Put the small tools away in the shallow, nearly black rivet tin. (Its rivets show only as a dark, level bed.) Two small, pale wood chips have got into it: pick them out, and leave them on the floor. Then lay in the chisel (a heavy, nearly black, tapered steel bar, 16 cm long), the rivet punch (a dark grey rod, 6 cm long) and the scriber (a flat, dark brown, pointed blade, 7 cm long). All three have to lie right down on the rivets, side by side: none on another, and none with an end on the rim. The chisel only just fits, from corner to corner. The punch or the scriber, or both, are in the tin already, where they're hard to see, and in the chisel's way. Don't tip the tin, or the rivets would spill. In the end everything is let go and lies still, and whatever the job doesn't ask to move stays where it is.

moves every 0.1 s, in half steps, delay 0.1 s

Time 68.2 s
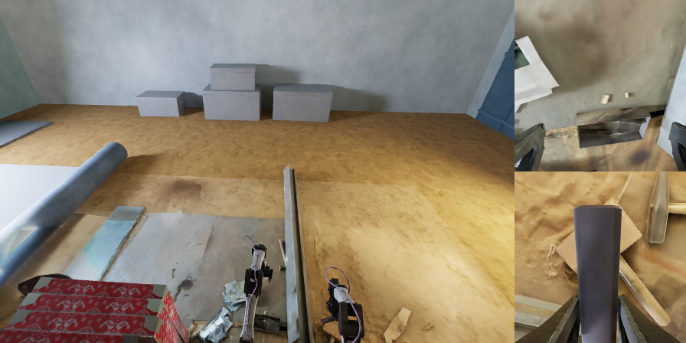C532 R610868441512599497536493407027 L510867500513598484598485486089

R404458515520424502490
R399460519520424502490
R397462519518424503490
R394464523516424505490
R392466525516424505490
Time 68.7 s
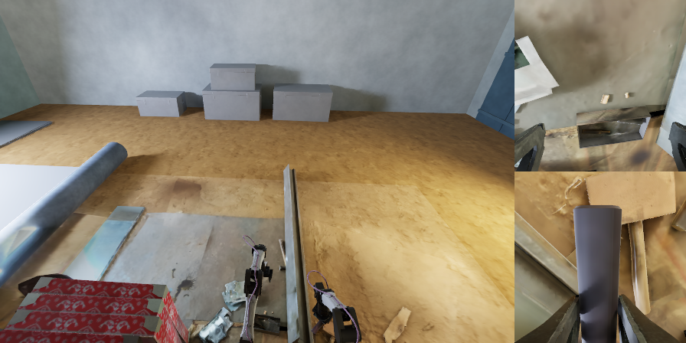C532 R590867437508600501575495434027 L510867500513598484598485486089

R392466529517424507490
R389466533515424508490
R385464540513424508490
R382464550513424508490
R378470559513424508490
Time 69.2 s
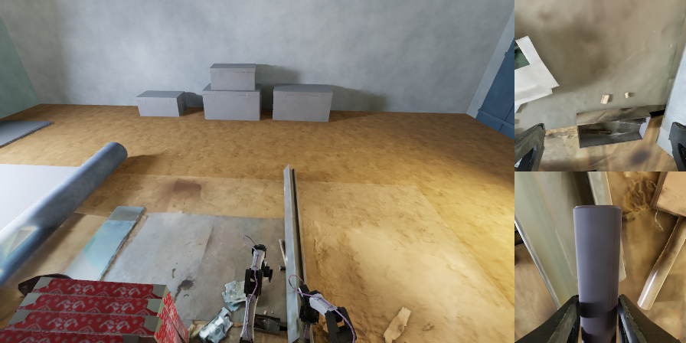C532 R570865435503600503597497476027 L510867500513598484598485486089

R378478557511424507490
R378482553506424506490
R379480548506424506490
R379480548504422507490
R378480547504422507490
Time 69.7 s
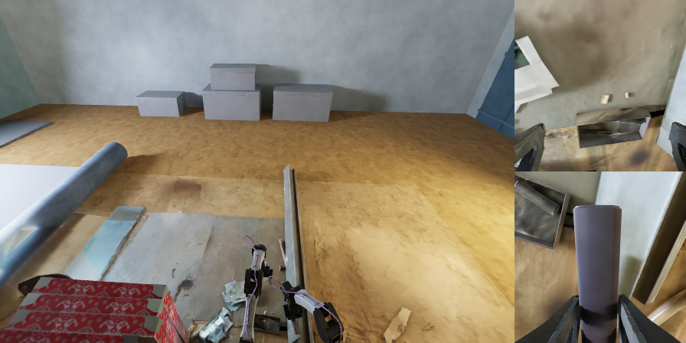C532 R549866442500600502598500522027 L510867500513598484598485486089

R380492544504422507490
R385506540504422507490
R395526533502422506490
R404538528502422506490
R416542526502426506490
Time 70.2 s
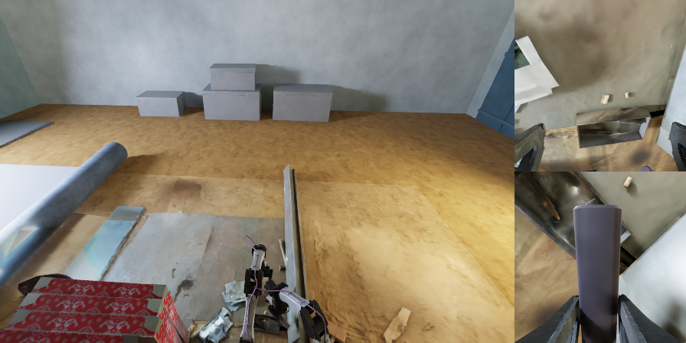C532 R529872448499600499577501564027 L510867500513598484598485486089

R442518521504448507490
R460490520507468508490
R473468520509484510490
R474460523510490511490
R474460523510494511490
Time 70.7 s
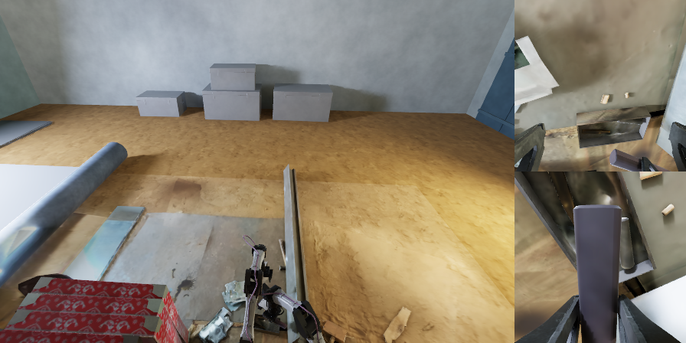C532 R524881448501600495559504580027 L510867500513598484598485486089

R474460523510494511490
R476466523510496511490
R482474515507498508490
R490484508504500505490
R493486504
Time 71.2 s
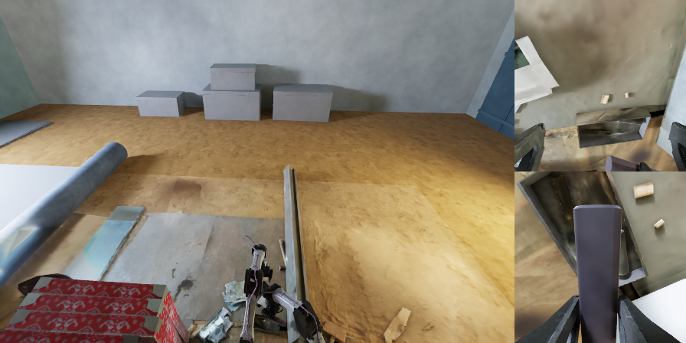C532 R521878450497600498557503582027 L510867500513598484598485486089

R493488504
R495490504
R497490503
R498492501
R498494501
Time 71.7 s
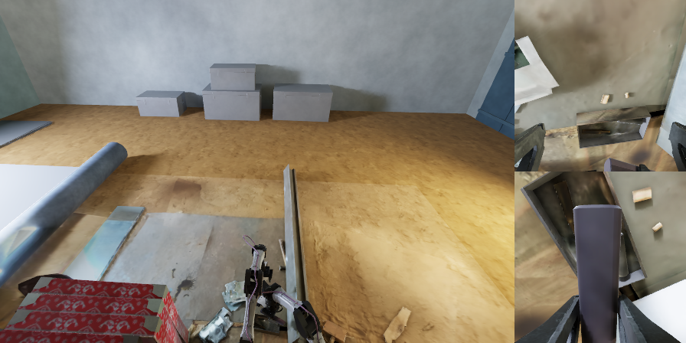C532 R521877451496600499557503582027 L510867500513598484598485486089

R498494501
R498494501 L483490493504492499500
R498494501 L468478487508484497500
R492502501503494501490 L454466482511478496500
R486510502503486503490 L448450494520472496500
R480518504503482503490 L450448502525472494500
R477526508504478505490 L456454500525472494500
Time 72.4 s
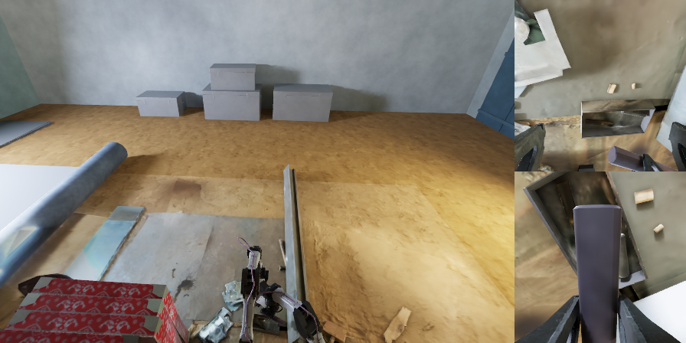C532 R520877451496600499555503583027 L502864495514598487599486495089

R475534508504476505490 L476472504517480494500
R475544508503474503490 L492486509513488494500
R475552508503474501490 L504496513509494495500
R475560508501474502490 L509500508506496494500
R485564505498480501490 L508498504504496494500
